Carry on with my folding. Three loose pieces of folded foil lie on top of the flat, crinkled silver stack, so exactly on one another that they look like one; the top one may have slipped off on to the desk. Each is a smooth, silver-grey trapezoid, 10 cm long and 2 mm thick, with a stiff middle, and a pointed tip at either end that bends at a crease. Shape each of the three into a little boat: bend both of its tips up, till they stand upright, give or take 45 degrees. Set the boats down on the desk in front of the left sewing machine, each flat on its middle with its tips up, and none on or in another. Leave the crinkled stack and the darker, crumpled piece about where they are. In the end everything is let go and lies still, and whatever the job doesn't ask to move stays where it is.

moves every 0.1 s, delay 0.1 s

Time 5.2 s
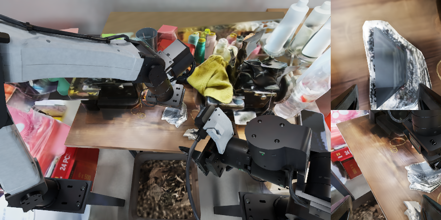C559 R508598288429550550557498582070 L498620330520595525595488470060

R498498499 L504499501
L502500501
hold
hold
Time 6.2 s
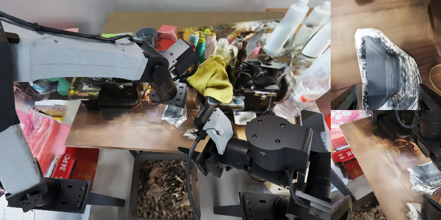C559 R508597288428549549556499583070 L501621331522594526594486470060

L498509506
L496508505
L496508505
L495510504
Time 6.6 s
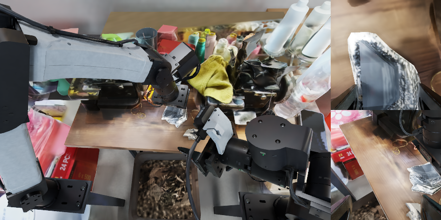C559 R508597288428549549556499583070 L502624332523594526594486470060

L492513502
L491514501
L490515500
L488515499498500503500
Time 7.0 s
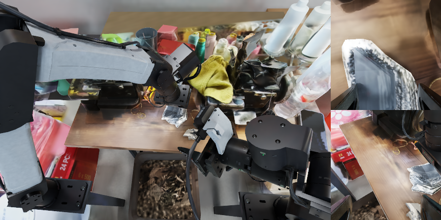C559 R508597288428549549556499583070 L504625333524593528594484470060

L486514498498500504500
L486512497498500504500
L486512497498500504500
L486512497498500504500
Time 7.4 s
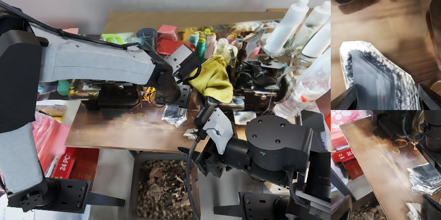C559 R508597288428549549556499583070 L504626333525593528594484470060

L486512497498500504500
L487511497498500504500
L488511496497500503500
L490509496497500503500
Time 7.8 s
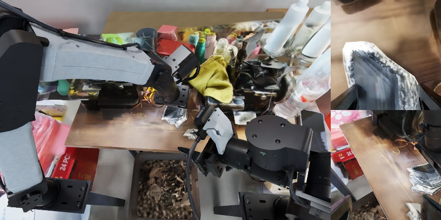C559 R508597288428549549556499583070 L503627334524593528594485470059

L495505497
L495505497
L495505498
L495504498
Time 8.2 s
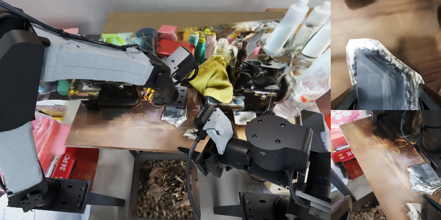C559 R508597288428549549556499583070 L502627334523593527594485470059

L496504498
L496504498
L496504498
L496504498
L496504498
L496504498
L496504498
L496504498
L496504498
L496503499
L497501500
L497501500499499501495
L497501501499499501495
L498501500499499501494
L499501500499500501494
L499501500500500500494
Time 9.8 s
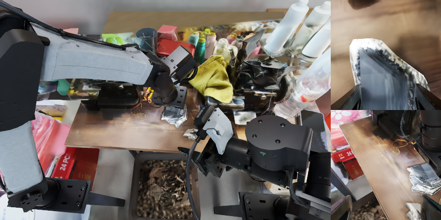C559 R507597288428549549556499583070 L501628334523594527594486470052

L501500499500500500494
L501501498499500500494
L501501498499500500494
L503500498499500500494
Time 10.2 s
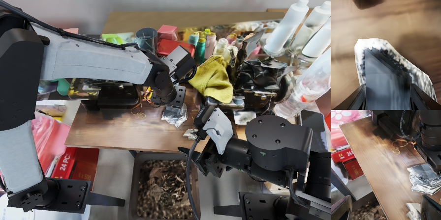C559 R507597288428549549556499583070 L500628334521594527595487470043

L503500497499501499494
L504500498500501499494
L503500498499500499494
L503500498499500499494
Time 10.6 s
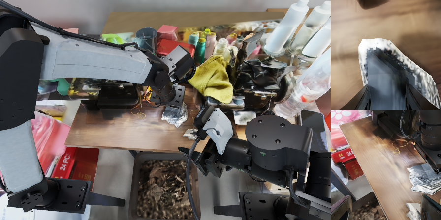C559 R507597288428549549556499583070 L500628334521594527595487471035

L503500499499500499494
L503500499500500499495
L503500499500500499495
L502500499500500499507
L502498500
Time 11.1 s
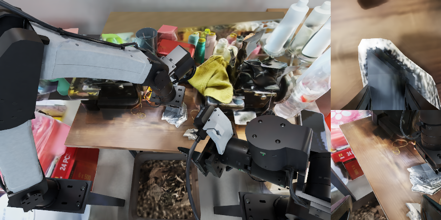C559 R507597288428549549556499583070 L500628334521594527595487471034

L501497501
L502490502501500497500
L504483503502500496500
L505473503503500494500
L507464505505500492500
L501454496503503489500
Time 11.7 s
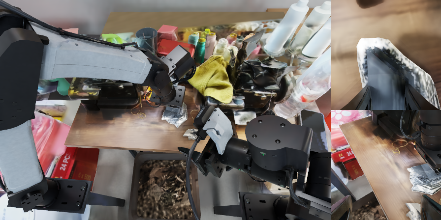C559 R507597288428549549556499583070 L500628334522594526594486471034

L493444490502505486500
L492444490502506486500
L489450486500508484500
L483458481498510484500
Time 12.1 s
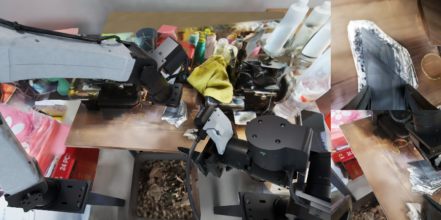C559 R507597288428549549556499583070 L499618327534592520590474467034

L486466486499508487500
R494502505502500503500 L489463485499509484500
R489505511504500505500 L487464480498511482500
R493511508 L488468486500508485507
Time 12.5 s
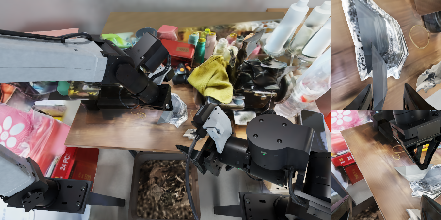C559 R505595289426544551556499583070 L494613319546589507584460463032

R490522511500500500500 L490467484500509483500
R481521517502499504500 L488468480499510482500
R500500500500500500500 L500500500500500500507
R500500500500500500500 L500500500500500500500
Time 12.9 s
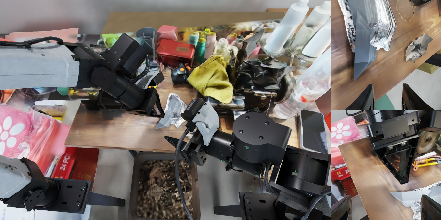C559 R500599294425540552557499582070 L489610312557582496575446462029

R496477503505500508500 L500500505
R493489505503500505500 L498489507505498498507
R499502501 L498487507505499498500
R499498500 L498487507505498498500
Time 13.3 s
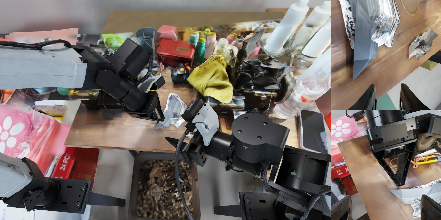C559 R500597295424537553557499582070 L489613310555583493576447464025

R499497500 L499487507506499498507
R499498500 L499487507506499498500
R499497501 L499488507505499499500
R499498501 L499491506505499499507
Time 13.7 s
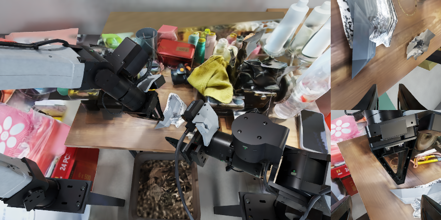C559 R500598295424537553557499582070 L489611311556583493576446463022

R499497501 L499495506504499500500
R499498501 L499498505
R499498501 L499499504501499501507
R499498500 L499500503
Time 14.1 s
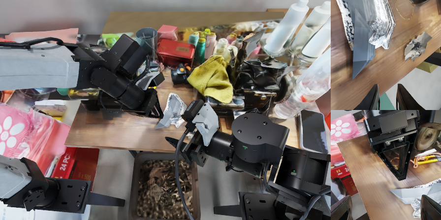C559 R500598295424537553557499582070 L489610311556583496576447462019

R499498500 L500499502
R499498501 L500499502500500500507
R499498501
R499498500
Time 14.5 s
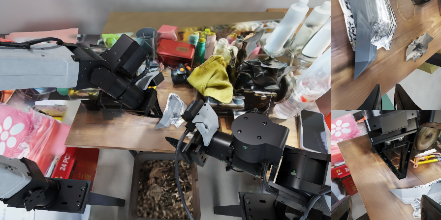C559 R500598295424537553557499582070 L489610312556583497576447462015

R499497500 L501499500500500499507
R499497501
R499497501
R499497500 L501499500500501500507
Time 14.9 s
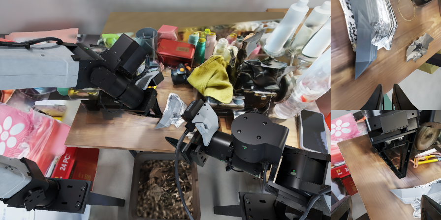C559 R500597295424537553557499582070 L489610312556583497576447462012

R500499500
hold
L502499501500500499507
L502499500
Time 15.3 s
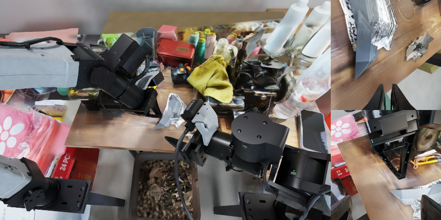C559 R500597295424536553557499582070 L489610312556583497576447462008

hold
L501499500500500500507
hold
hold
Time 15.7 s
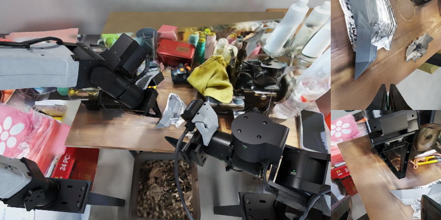C559 R500597295424536553557499582070 L489610312556583497576447462005

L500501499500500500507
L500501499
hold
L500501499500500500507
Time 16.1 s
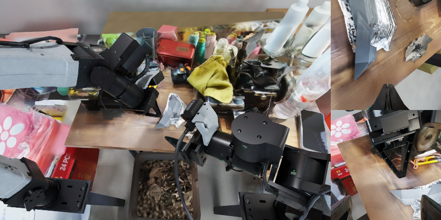C559 R500597295424536553557499582070 L489609312556583497576447462002

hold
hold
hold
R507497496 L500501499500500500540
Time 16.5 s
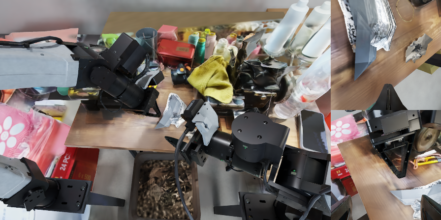C559 R500597295424536553557499582070 L489609312556583497576447462000

R514494491 L500501499500500500540
R525490487498500497500 L501501501500501504535
R533491486497500495500 L502502502501501508516
R524488492498500497500 L502502505501501507507
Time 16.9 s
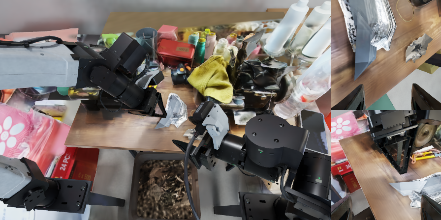C559 R506596291425540553557499582070 L489609312555583497577448462051

R523481494499498498500 L504505507503502512500
R528485493496497493500 L504509508504503517500
R523488493498497495500 L505508508505504515500
R521482493499495495500 L504510511506504516500
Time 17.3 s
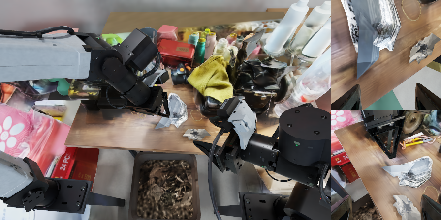C559 R517591289429547553560501580070 L491610313546589496581457460055

R525486492496494492500 L502512511507504518500
R521487494497494493500 L502513510506504516500
R514485493499492495500 L502516511507505517500
R512491492498492494500 L502518511508506520500
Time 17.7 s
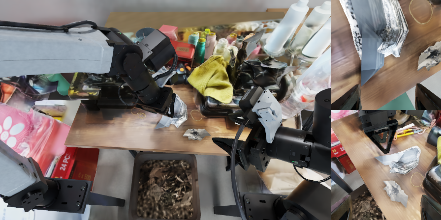C559 R527587289434555551561501579070 L493612315532595498585470456055

R508495495499493495500 L502515509507505516500
R501498496500493497500 L501515509507505515500
R497502496499494498500 L499514510507504514500
R497503497499495499500 L501515509507504513500
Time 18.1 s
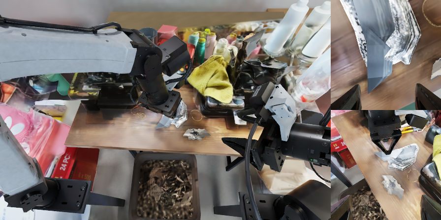C559 R530584288434557549559499581070 L494616317519598502586485451055

R498503498498497499500 L499515507505504513500
R499504498498497499500 L498511506504504511500
R499503498 L499510506504503509500
L499510505504504509500
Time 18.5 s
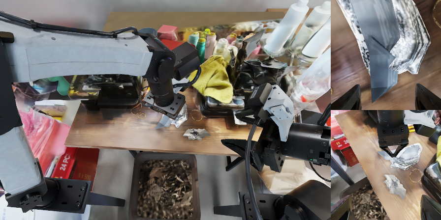C559 R530584287433558546556499583070 L495619318510599505586494449055

L499512504504504510500
L498511504504503509500
L497509503503503507500
L497505503502502505500
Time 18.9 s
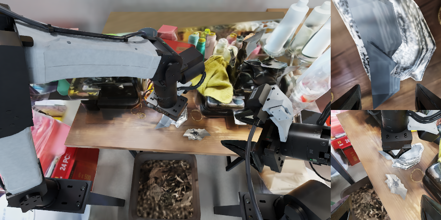C559 R529585287433559545555499583070 L496622319504600508585500447055

L498504503502502505500
L498504502501502504500
L498505501501502504500
L498505500501501504500
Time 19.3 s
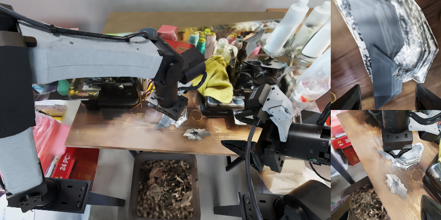C559 R529585287433559545555500583070 L496622320503600509584502446055

L499503500
hold
hold
hold
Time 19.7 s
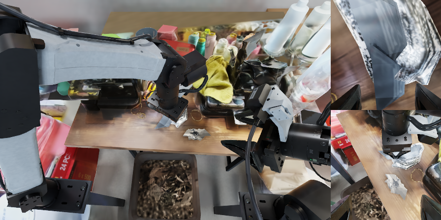C559 R529585287433559545555500583070 L495623320500600510584505445055

hold
hold
L500501500503500497500
L500503500506500495500
L496506498508500495500
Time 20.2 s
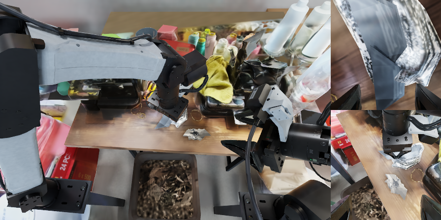C559 R529585287433559545555500583070 L496624320501599511584505445055

L494504497509500494500
L495499499508500495500
L495498499505499497500
L496499499503499498500
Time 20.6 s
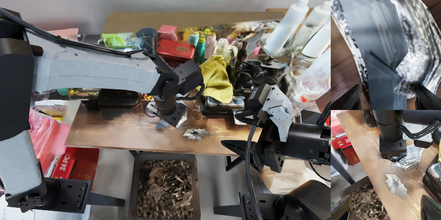C559 R529585287433559545555500583070 L496628320505598518583506445055

L496501499
L496504498
L495505498
L495505498
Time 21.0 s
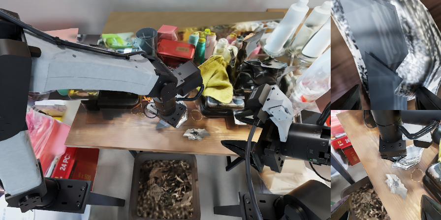C559 R529585287433559545555500583070 L496628320507598520583505445055

L494505497
L494504497
L494504497
L494504497
L494504497
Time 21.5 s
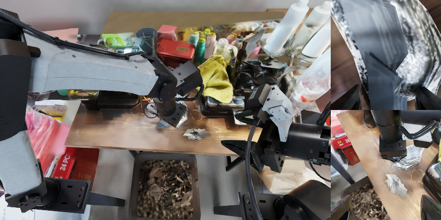C559 R529585287433559545555500583070 L496628320508598520583505445055

L494504497
L495504497
L495504497
L495504497
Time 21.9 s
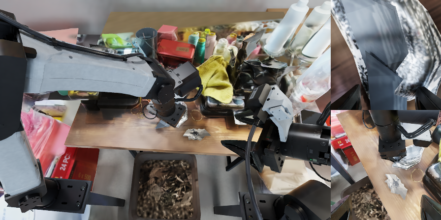C559 R529585287433559545556500583070 L496628320509597522584504445055

L495504498
L496504498
L497503499
L497503499
L497503499
L497503499
L497503499
L497503499
L497503499
L497503499
L497503499
L497503499
L498502500
L498501501
L499500501499500501495
L499501501499500501495
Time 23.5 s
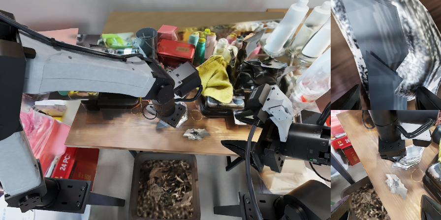C559 R529585287433559545556500583070 L496628320509597522584504446054

L499501501499500501494
L499500501499500501494
L499500501499500501494
L500500501500500501494
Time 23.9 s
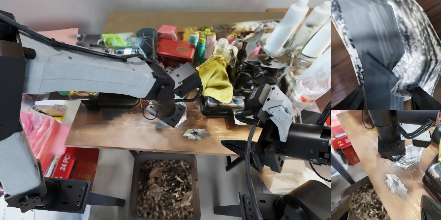C559 R529585287433559545556500583070 L496628320509597521584504446046

L501500501500501501494
L500500502500500501494
L501500502500500500494
L502500503500500500494
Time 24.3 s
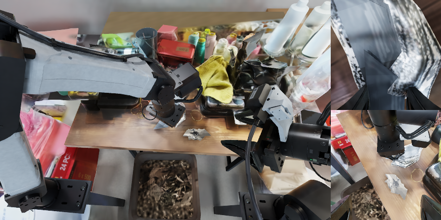C559 R529585287433559545556500583070 L495628319508598521584505445037

L502500503500500500494
L502500503501500499494
L502500502501501499495
L501500502501500499495
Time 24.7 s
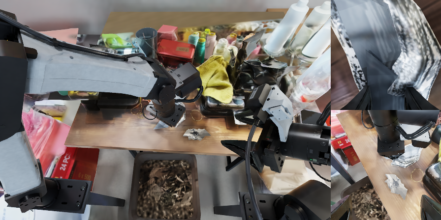C559 R529585287433559545556500583070 L495628319507598520584505445034

L501500501500500500507
hold
hold
hold
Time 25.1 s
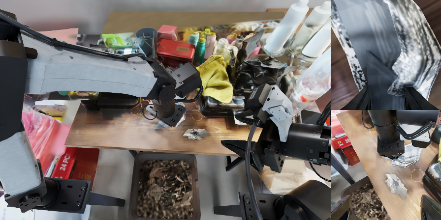C559 R529585287433559545556500583070 L495628319507598520583505445034

L503499502
L506497503501500499500
L507490503502500497500
L509483504503500495500
L510474505504500493500
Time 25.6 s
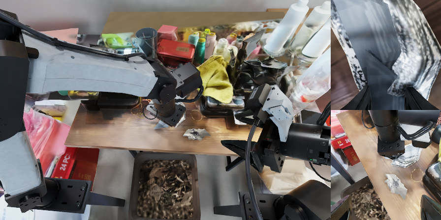C559 R529585287433559545556500583070 L495628319507598520583506445034

L512465506505500490500
R493505502501500501500 L508452501500501486500
R485510504502500503500 L503440495495501483500
R487512503 L503445494495502483500
R484528503498502502500 L504453489492503482500
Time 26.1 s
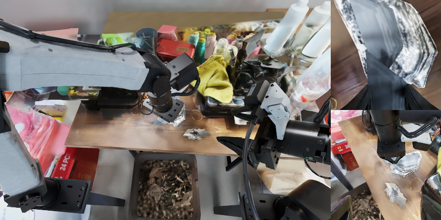C559 R526583288430554547554497584070 L494621320512598519584501445034

R476532507500503504500 L501461482487504481500
R479534505498503503500 L499467481488504483500
R481539506496505502500 L498465480487503482500
R477537509499505503500 L498465477486504481500
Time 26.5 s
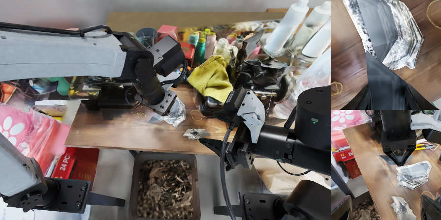C559 R517587290426547548553497585070 L492614318522597509583486445034

R481535506498504501500 L499468479487504482500
R483540507497504500500 L499468479487504481500
R479536509499504502500 L498468476486504480500
R483535506498503500500 L498469478488503481500
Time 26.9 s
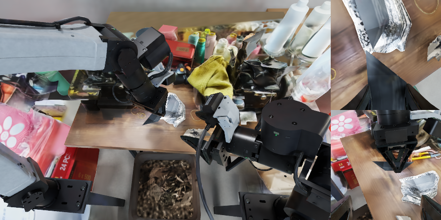C559 R507592294423539550554498584070 L488611315532595496580470448034

R484540505497503498500 L502470480490503482500
R481535508499503500500 L503473482491503483500
R484531505 L503476484493503486500
R489534504497502497500 L504477487496502488500
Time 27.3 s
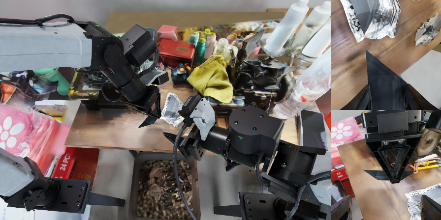C559 R498600298422536552555499584070 L486608311541590486576457451034

R489522505 L506477489498502490500
R489521505 L505478491499501491500
R489515505 L505478493500501492500
R489504506501500502500 L505479493500501492500
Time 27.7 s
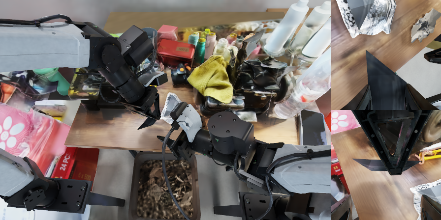C559 R494609300424540551556499583070 L486608310543588483575454452034

R490500505 L505479494500501492500
R491501504 L504482495500501493500
R492501503 L502489496500501496500
R492500503 L501496498
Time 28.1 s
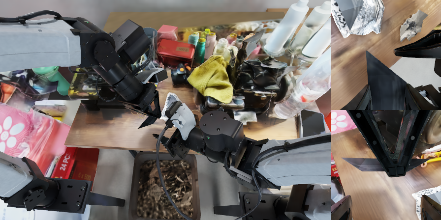C559 R491610302424539552556499583070 L487603309548586483571450451034

R492500503
R492499503
R495498501
R497497499
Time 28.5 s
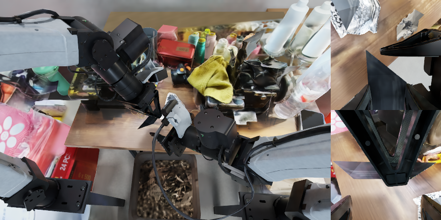C559 R489611304424539552556499583070 L487602308549585482571449451034

R498497498
R498497499
R498497499
R498497499
R499498499
